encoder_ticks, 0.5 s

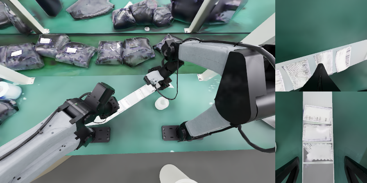R joints 12 104 62 -56 -28 -113, 254 -96 30, -22 44 -87, 85 53 5, 77. L joints -36 56 21 -37 8 -66, 132 102 15, 16 -31 -94, 44 -83 35, 0. Camera 50 1 549, 30 -2 -95, -2 -100 2
2181,3237,2755,1413,1727,762,77,1636,2681,2287,1626,2144,1301,0

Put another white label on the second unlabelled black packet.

2180,3288,2753,1416,1725,760,69,1626,2698,2271,1629,2130,1301,0
